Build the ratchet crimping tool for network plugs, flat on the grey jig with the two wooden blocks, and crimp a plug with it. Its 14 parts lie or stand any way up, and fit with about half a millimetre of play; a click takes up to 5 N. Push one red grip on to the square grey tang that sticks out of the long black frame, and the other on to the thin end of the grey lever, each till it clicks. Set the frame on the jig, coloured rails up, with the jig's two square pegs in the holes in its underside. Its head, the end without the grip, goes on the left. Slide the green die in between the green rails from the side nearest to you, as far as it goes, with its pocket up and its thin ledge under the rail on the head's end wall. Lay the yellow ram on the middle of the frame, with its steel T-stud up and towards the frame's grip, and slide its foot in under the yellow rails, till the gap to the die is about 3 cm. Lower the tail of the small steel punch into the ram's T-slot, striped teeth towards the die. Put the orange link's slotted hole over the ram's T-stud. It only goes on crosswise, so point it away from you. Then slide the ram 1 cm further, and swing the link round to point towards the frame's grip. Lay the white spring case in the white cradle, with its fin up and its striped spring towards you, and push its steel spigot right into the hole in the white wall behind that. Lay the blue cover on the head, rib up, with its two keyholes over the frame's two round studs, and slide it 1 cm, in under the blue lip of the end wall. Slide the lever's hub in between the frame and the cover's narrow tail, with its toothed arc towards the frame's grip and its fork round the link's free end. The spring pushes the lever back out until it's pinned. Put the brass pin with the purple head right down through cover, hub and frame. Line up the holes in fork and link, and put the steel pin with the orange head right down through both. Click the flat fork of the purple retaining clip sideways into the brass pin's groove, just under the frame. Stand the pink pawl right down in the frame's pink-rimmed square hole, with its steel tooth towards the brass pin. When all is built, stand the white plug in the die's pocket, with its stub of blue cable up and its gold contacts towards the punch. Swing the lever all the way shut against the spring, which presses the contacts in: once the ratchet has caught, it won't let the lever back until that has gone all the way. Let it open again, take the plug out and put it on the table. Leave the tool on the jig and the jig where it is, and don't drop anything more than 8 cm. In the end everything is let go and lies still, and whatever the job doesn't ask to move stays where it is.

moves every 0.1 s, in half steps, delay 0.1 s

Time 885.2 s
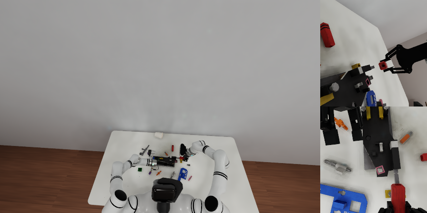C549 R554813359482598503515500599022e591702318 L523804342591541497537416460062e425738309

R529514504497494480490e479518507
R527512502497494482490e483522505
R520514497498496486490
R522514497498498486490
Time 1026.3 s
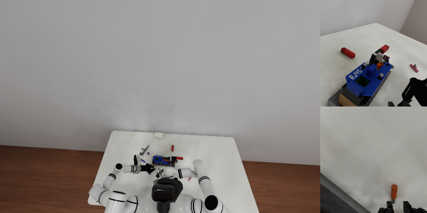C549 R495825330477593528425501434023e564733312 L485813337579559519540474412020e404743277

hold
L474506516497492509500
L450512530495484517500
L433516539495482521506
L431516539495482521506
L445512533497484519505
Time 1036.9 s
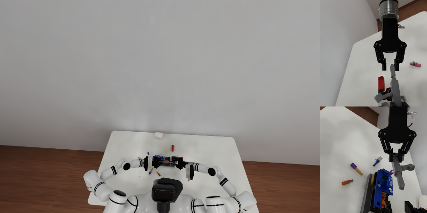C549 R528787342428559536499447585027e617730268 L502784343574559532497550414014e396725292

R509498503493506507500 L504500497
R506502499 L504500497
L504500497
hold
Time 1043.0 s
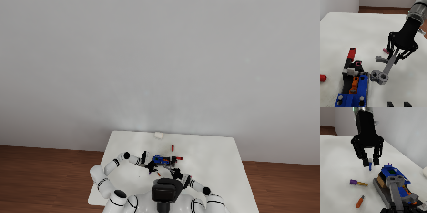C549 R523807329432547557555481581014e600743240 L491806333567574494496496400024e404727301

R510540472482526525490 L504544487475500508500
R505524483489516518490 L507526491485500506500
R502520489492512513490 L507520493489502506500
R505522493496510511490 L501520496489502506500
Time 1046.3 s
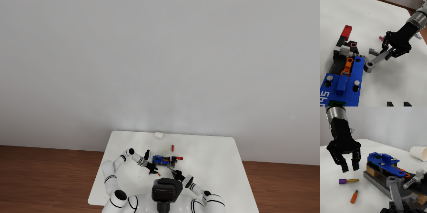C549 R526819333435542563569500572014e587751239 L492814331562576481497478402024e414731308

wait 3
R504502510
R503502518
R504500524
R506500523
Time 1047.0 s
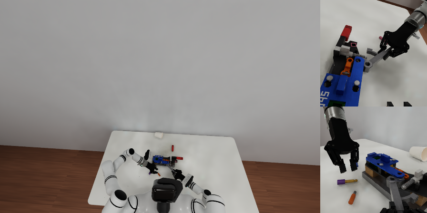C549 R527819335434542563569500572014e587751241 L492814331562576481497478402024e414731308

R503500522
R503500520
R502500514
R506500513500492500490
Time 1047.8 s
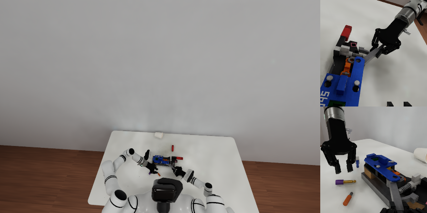C549 R527819340427542554560501580014e594751252 L492814331562576481497478402024e414731308

R507500509
R505500505
R505502505
R505502505
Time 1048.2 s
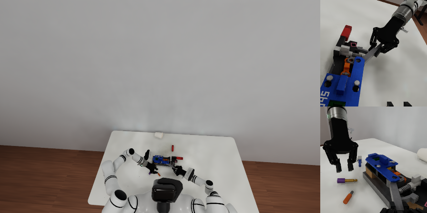C549 R528819341426543553558501581014e595750256 L492814331562576481497478402024e414731308

R505500505
R507500505
R505500505
R505502503
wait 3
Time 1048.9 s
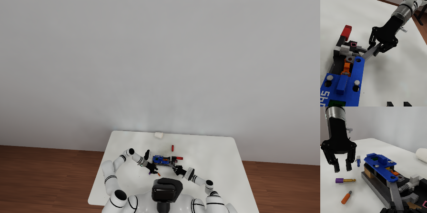C549 R528819341426543553558500581014e595750257 L492814331562576481497478402024e414731308

hold
R502500502502496502490
R505500503502494502490
R503500508500492502490
R503500508500490502490
R505500507502490502490
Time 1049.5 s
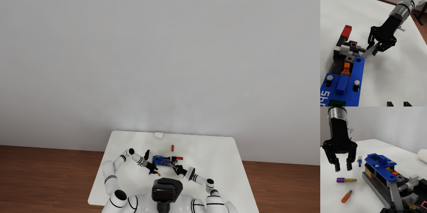C549 R529819342424541549555501584014e595750260 L492814331562576481497478402024e414731308

R505500507502490500490
R503498506
R503498504
hold
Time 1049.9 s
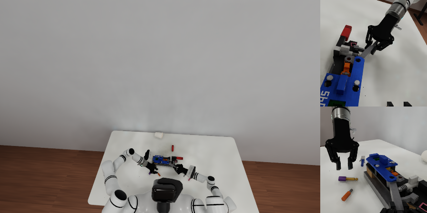C549 R529819343422541547551500586014e596750264 L492814331562576481497478402024e414730309

hold
L498504502509508507500
L497506505519516515500
L497504509525520518500
L494504513525522518500
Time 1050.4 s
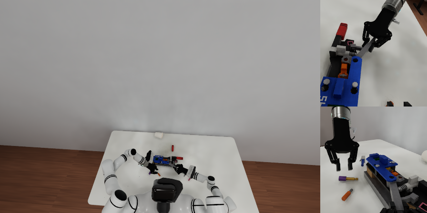C549 R530819343422541546551500586014e596750264 L492816331553583484490488401024e414727311

L494506511523522519500
L496506513524524521500
L496504511524526521500
L498502512521524519500
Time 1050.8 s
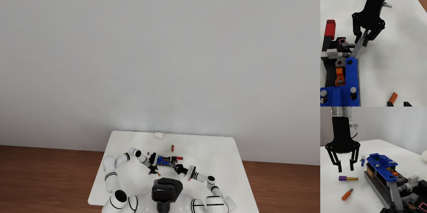C549 R530819343422541546551500586014e596750264 L490817332539592490474501403024e417722316

L496504511519524519506
L498504511520526521506
L499504508518528522505
L501504508516528522500
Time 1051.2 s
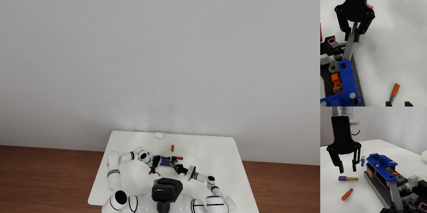C549 R530819343422541546551500586014e596750264 L489819334523597497457508410029e424716321

L499504508514528524500
L503504506514528522500
L501504508512526522500
L499504506510526525500
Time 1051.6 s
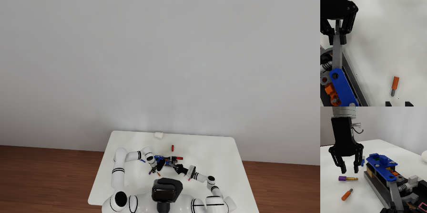C549 R530819343422541546551500586014e596750264 L488820336507600503440507420030e435714325

L501504506509524521500
L502504502507522517500e547512501
L499504504504516515500e536516496
L500504500504514514500
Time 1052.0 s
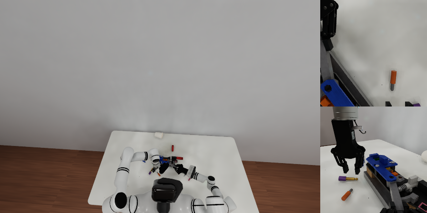C549 R530819343422541546551500586014e596750264 L488821337494599508429502430030e444714326

L502502500501508508500
hold
hold
hold
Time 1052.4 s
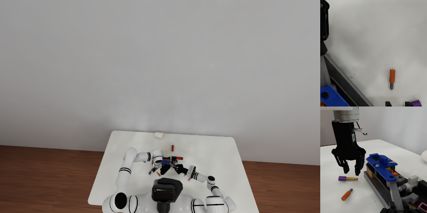C549 R530819343422541546551500586014e596750264 L488821337491599509426500433030e449715326

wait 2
L519512479
L536524460
L533522462
L528520469
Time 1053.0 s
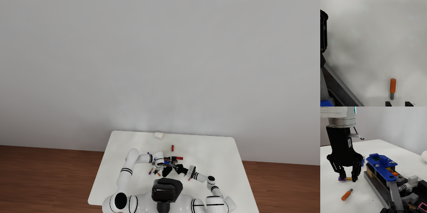C549 R530819343422541546551500586014e596750264 L493824331491599509426500432030e452717324

L524522474e518530487
L526522472e516532485
L513516480
L506518489
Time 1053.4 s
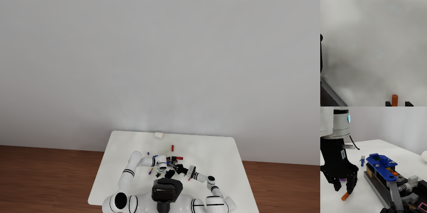C549 R530819343422541546551500586014e596750264 L497827327491599509426500433030e456722322

L502520498
L500520498
L500514498
L498514500
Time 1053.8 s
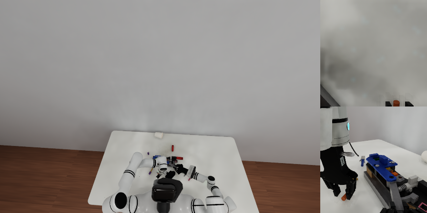C549 R530819343422541546551500586014e596750264 L498831326491599509426500432030e457724321

L498514500
L496516501
L498512500e494518491
L498508500500500500494e493516493
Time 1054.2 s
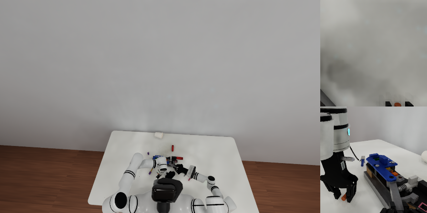C549 R530819343422541546551500586014e596750264 L497833327491599510426500433030e457725320

L498508498500500500494
L498504498500500500488
L498502500500500500492
L498502500500500500493
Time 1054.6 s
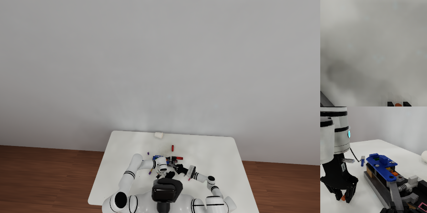C549 R530819343422541546551500586014e596750264 L497834327491599509426500433018e456727320

hold
L498502500500500500483
L498502500500500500484
L500502502500500500489
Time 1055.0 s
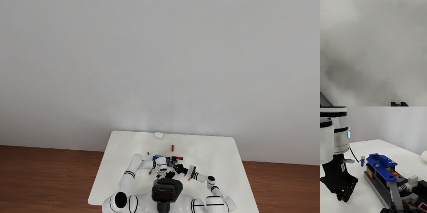C549 R530819343422541546551500586014e596750264 L497834327491599509426500433011e456727319

L500500502502500500489
L500500502502500500489
hold
hold
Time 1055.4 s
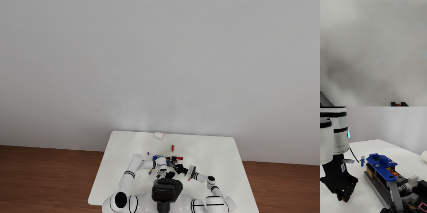C549 R530819343422541546551500586014e596750264 L497834327491599510426500433011e456727320

hold
L500486498
L500470498
L503452508503496495490
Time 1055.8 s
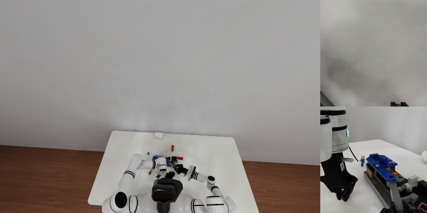C549 R530819343422541546551500586014e596750264 L497831326492599510426500433011e454725321

L506442515507490491490
L508446523512482484490
L508452525515476479490
L508458525517474477490
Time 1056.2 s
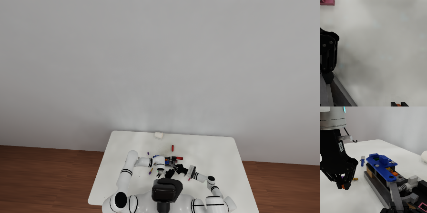C549 R530819343422541546551500586014e596750264 L500820329502598517438515423011e446721323

L510460527516474475490
L512464524512476474490
L510466525512476474490
L510468525512474474490
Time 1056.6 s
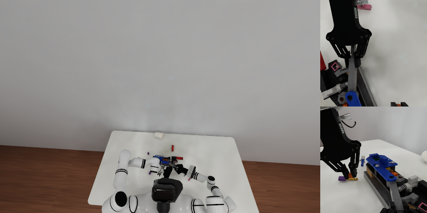C549 R530819343422541546551500586014e596750264 L502813334515595527455530416011e436721322

L512470522510476472490
L511472520507476470490
L509472521507476470490
L511474520505476469490
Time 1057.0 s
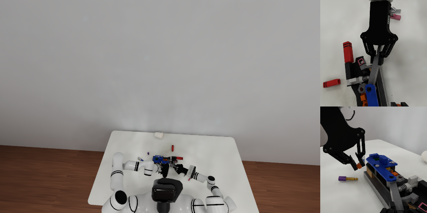C549 R530819343422541546551500586014e596750264 L505807338528589536479543412011e425725317

L511476520505478469490
L509480519505478469490
L511482518503478467490
L513484518501478467490e463534445
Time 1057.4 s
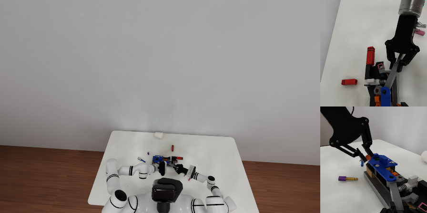C549 R530819343422541546551500586014e596750264 L508803342541579545503548412011e416732308

L513484518501480465490
L513484518501482465490
L509488519499480466490
L513490518498482464490
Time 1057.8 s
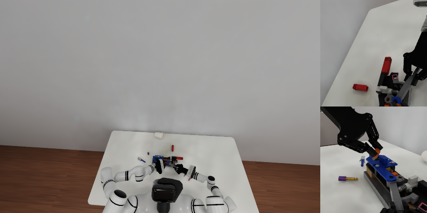C549 R530819343422541546551500586014e596750264 L510799347553568552526545415011e411739296

L515492516496482464490
L513494516496484464490
L515494516496486462490
L513496516494486462490
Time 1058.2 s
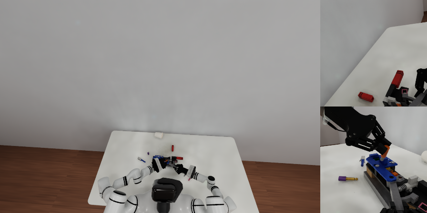C549 R530819343422541546551500586014e596750264 L513798351562554557546534418011e411746284

L515496516494488462490
L517496518494490460490
L517498518494490460490
L517496516494492464490
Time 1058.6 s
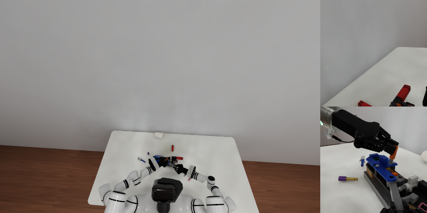C549 R530819343422541546551500586014e596750264 L515798355570538560559516421011e415751277

L516498512495494468490
L512498512496496474490
L512500510497498480490
L509502507498498488490
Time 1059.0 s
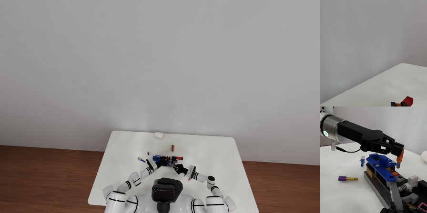C549 R530819343422541546551500586014e596750264 L517799357574527561563502423011e420754276

L507508503
L506508501
L504510501
L504508501
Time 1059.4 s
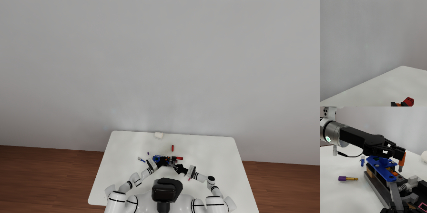C549 R530819343422541546551500586014e596750264 L518802357574527562564500423011e423755277

L502506502
L504500501
L504498501
L502496502
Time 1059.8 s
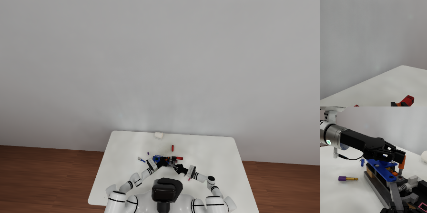C549 R530819343422541546551500586014e596750264 L518802357574527562564500423011e424755277

hold
L502496502
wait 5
L500506500
L498510500502500498490
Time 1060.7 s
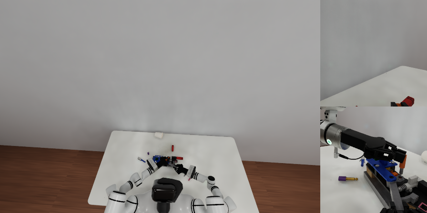C549 R530819343422541546551500586014e596750264 L518802357574526562564500423011e424755278

L498512500
L500512498
L502510498
L500512500
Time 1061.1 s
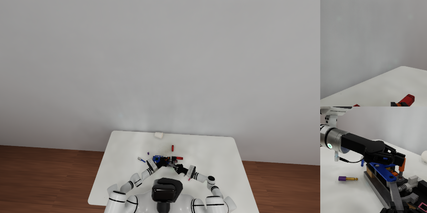C549 R530819343422541546551500586014e596750264 L518805357574525562564500423011e426756278

L500512500
L498516500
L498514500
L498514500
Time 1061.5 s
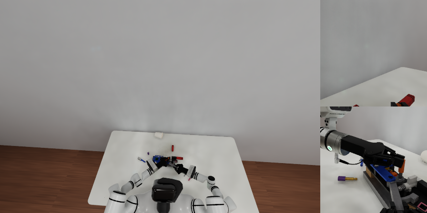C549 R530819343422541547551500586014e596750264 L518806357575524562564500423011e427756279

L498506500
L498504498
hold
hold
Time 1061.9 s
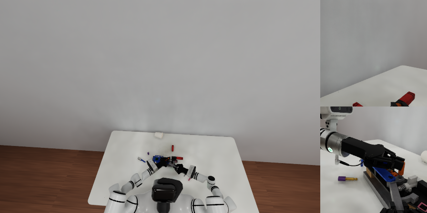C549 R530819343422541547551500586014e596750264 L518806357575525562564500423011e428756279

L498506500
L500512500502500500490
L500514500
L500518500500500498490
L500516498
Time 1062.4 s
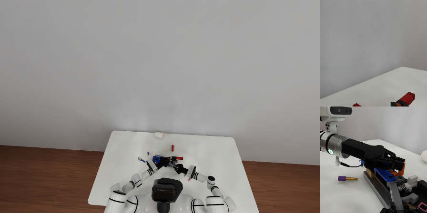C549 R530819343422541547551500586014e596750264 L518807357575522562564500423011e430756280

L500514498
hold
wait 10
L500504500502500500490
hold
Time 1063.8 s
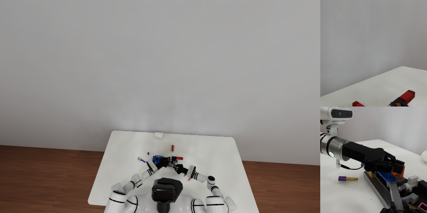C549 R530819343422541547551500586014e596750264 L518809357575522562564500423011e431757280

hold
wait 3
L500500500
L500500500500500500514
L500500500500500500508
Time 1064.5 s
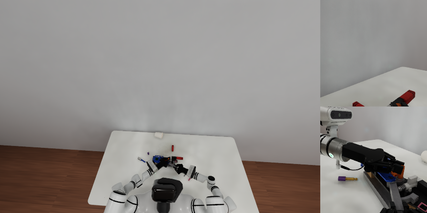C549 R530819343422541547551500586014e596750264 L518809357575522562564500423012e432757280

L500500500500500500506
L502494500
L500494500
hold
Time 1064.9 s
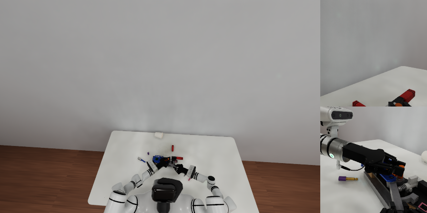C549 R530819343422541546551500586014e596750264 L518809357575522562564501423019e432757280

L500488500
L500476500
L498462500
L494456501
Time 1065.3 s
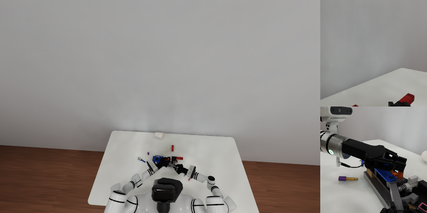C549 R530819343422541546551500586014e596750264 L519804357575522562564500423019e429756279

L494472501
L494496501
L496504501
hold
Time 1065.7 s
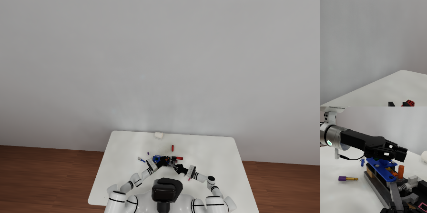C549 R530819343422541546551500586014e596750264 L518801357575522562564501423019e425755278

hold
R497502496500504502490
R495502493500508502490
R497500492500506500490
R499500496
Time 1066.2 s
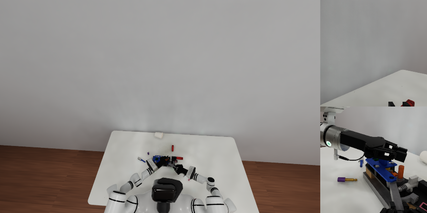C549 R529819342423541549554500584014e595751262 L518801357575522562564501423019e425755278

hold
hold
hold
L479508481496496503500
L456518463493492505500
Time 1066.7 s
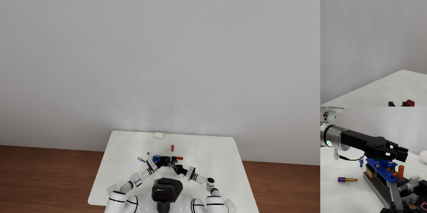C549 R529819342423541549554500584014e595751261 L517801356575522563564500423019e424755276

L461520474493492505500
L459520474493492507505
L454516463493492507505
L445526458491490507500
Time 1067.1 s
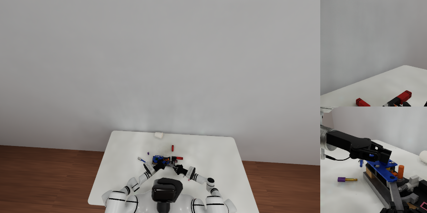C549 R529819342423541549554500584014e595751261 L509804349570528565568499427023e419754266

L443528458491488507500
L444524456491488507500
L447524458491490507500
L447524458491490507507
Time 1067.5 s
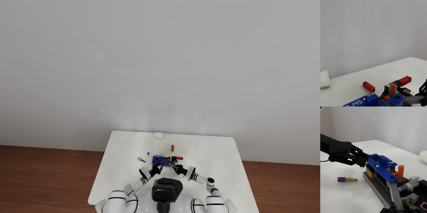C549 R529819342423541549554500584014e595751261 L498808341564535569574498433023e415751254

L444524454491490507507
L448524456491490507505
L446524456491490507505
L446522454491490507500
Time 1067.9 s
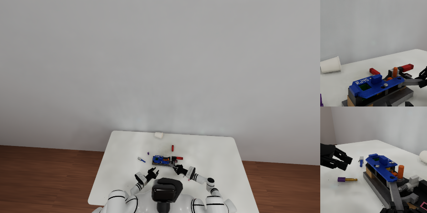C549 R529819342423541549554500584014e595751261 L488812333557542571579497438031e413747244

L449522458491490507500
L449522458491490507500
L444522456491488507500
L445520458493488507500
